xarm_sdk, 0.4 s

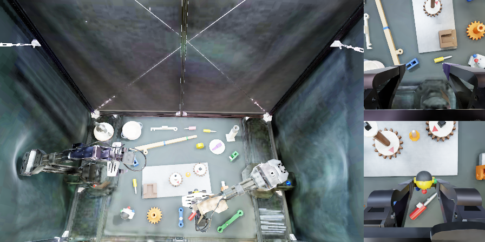R -100 -81 160, 34 1 -94, 7 -100 1, 32. L 24 266 268, 6 -35 -93, -100 3 -7, 61. Camera -232 12 1256, 45 -1 -90, 1 -100 2
right.set_servo_cartesian([-99.9, -80.9, 159.5, 179.1, -20.0, 4.4])
right.set_gripper_position(441)
left.set_servo_cartesian([24.4, 265.8, 268.5, -175.4, -20.5, -93.6])
left.set_gripper_position(850)

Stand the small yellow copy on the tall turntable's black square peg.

right.set_servo_cartesian([-30.1, 8.7, 210.0, 181.9, -27.3, 32.7])
right.set_gripper_position(0)
left.set_servo_cartesian([24.4, 265.8, 268.5, -175.5, -20.4, -93.6])
